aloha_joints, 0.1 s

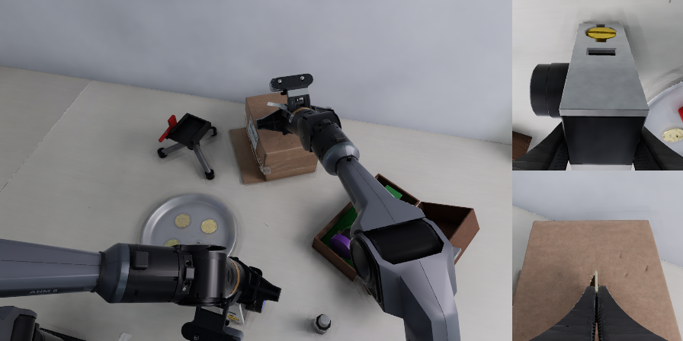R joints 21 139 -118 -1 21 2, 584 16 136, 72 38 -58, 47 -89 0, 1. L joints -67 97 -60 19 50 106, 190 18 104, 33 -5 -94, 6 100 -3, 42. Camera 1 -67 688, 58 15 -80, 25 -97 0
[-1.172, 1.686, -1.054, 0.335, 0.869, 1.851, 0.42, 0.372, 2.424, -2.068, -0.026, 0.359, 0.038, 0.01]

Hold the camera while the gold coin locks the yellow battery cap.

[-1.168, 1.699, -1.043, 0.352, 0.906, 1.847, 0.00, 0.373, 2.465, -2.144, -0.027, 0.401, 0.040, 0.00]
